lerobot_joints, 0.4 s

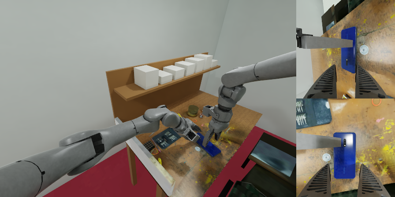R joints 64 -39 -146 -77 108 -57 11, 527 -338 49, 1 0 -100, 46 -89 1, 91. L joints 0 11 70 -77 40 -4 -44, 572 -264 56, 33 -64 -69, -32 62 -72, 61. Base. Camera 46 27 618, 87 0 -50, 0 -100 0
{"right_j1.pos": 64.3, "right_j2.pos": -38.8, "right_j3.pos": -145.6, "right_j4.pos": -77.3, "right_j5.pos": 108.2, "right_j6.pos": -57.3, "right_j7.pos": 10.9, "right_grip.pos": 76, "left_j1.pos": -0.4, "left_j2.pos": 10.7, "left_j3.pos": 69.9, "left_j4.pos": -76.9, "left_j5.pos": 40.0, "left_j6.pos": -3.9, "left_j7.pos": -44.3, "left_grip.pos": 51, "forward.pos": 0.0, "left.pos": 0.0, "turn_left.pos": 0.0}

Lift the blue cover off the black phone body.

{"right_j1.pos": 62.5, "right_j2.pos": -38.9, "right_j3.pos": -145.6, "right_j4.pos": -77.2, "right_j5.pos": 108.4, "right_j6.pos": -55.8, "right_j7.pos": 10.2, "right_grip.pos": 77, "left_j1.pos": -0.5, "left_j2.pos": 9.0, "left_j3.pos": 70.5, "left_j4.pos": -74.2, "left_j5.pos": 40.4, "left_j6.pos": -4.2, "left_j7.pos": -43.1, "left_grip.pos": 51, "forward.pos": 0.0, "left.pos": 0.0, "turn_left.pos": 0.0}
